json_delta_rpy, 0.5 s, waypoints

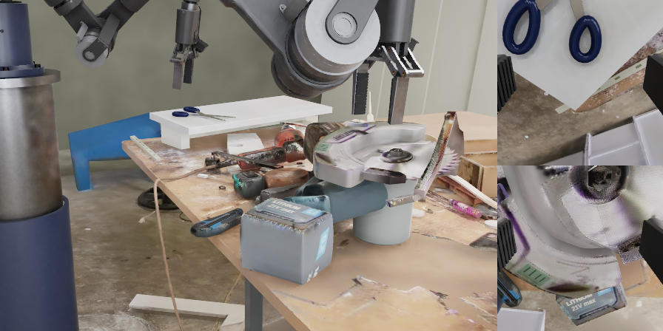R 456 -426 193, -3 0 -100, -3 -100 0, 74. L 457 314 158, -8 13 -99, -66 -75 -5, 74. Camera -109 -1064 348, 47 84 -26, 88 -48 0

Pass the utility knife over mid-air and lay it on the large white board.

{"right": {"position": {"x": 20.9, "y": 118.2, "z": 15.5}, "rotation": {"roll": 0.7, "pitch": -4.6, "yaw": 5.4}}, "left": {"position": {"x": -1.1, "y": -1.2, "z": -1.9}, "rotation": {"roll": 0.0, "pitch": 0.2, "yaw": 0.0}, "grip": 1.00}}
